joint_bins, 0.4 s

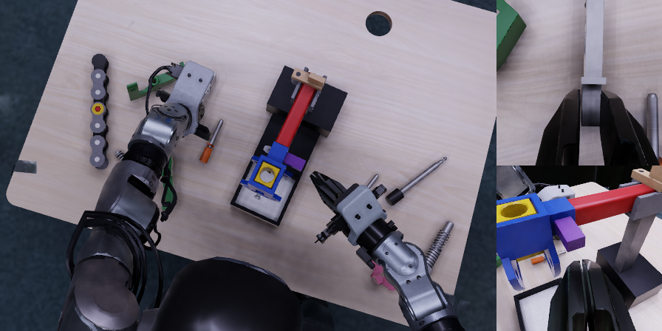R joints -28 -53 46 -5 40 -10 20, 269 -43 193, 48 83 -28, 86 -50 0, 0. L joints -53 23 -20 63 -29 35 -7, 351 189 21, 45 -7 -89, -12 -99 1, 12. Camera 112 11 1082, 16 5 -99, 32 -95 0

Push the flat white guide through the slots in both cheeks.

182 134 136 106 90 100 80 0 142 143 137 64 113 173 146 0
